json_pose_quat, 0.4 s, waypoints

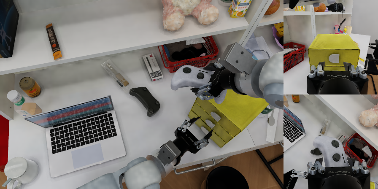R 473 -160 361, 54 18 -82, 66 -70 28, 72. L 384 -190 204, 46 -83 -31, -88 -48 0, 56. Camera 175 73 922, 45 -10 -89, -21 -98 0
{"right": {"position": [0.473, -0.160, 0.361], "rotation": [0.028, 0.872, 0.388, 0.297], "gripper": 0.072}, "left": {"position": [0.384, -0.190, 0.204], "rotation": [0.298, 0.696, -0.414, 0.505], "gripper": 0.056}}

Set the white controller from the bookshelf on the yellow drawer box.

{"right": {"position": [0.453, -0.268, 0.293], "rotation": [0.076, 0.913, 0.210, 0.340], "gripper": 0.032}, "left": {"rotation": [0.299, 0.696, -0.413, 0.505]}}
